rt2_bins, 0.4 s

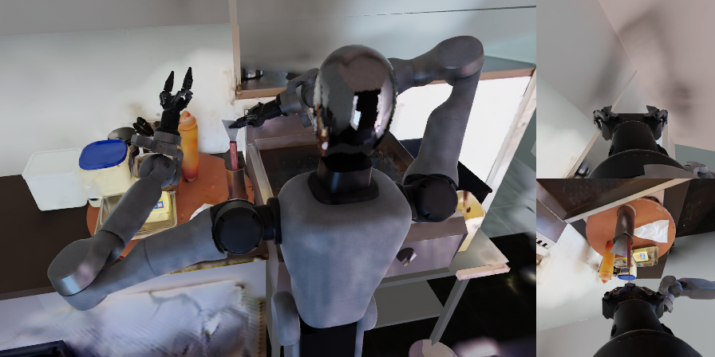R 454 178 265, 32 81 -49, -94 32 -8, 2. L 471 307 453, 57 -31 76, -78 -50 38, 101. Camera -604 275 881, 78 -15 -61, -19 -98 0

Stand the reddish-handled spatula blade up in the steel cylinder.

0 128 128 83 128 128 128 255 128 128 128 128 128 128 0
